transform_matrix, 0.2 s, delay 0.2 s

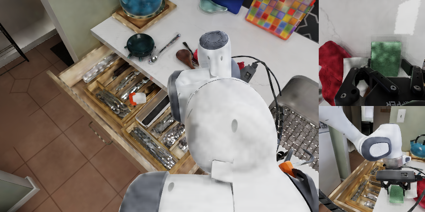R 440 -413 249, -1 -27 -96, -35 90 -25, 76. Camera 167 -13 952, 43 -24 -87, -51 -86 -2
matrix: -0.936 -0.351 -0.012 0.440 -0.335 0.903 -0.268 -0.413 0.105 -0.247 -0.963 0.249; gripper: 0.076

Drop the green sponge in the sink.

matrix: -0.941 -0.339 0.004 0.446 -0.327 0.905 -0.273 -0.418 0.089 -0.258 -0.962 0.247; gripper: 0.020
